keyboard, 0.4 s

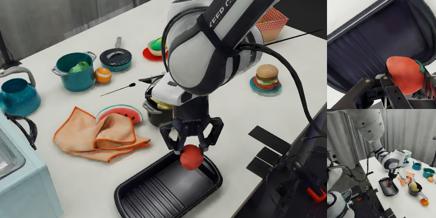R 62 582 473, 5 97 -26, 99 -1 12, 41. Camera 680, 0 68 74, 100 0 0

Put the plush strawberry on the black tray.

> x40
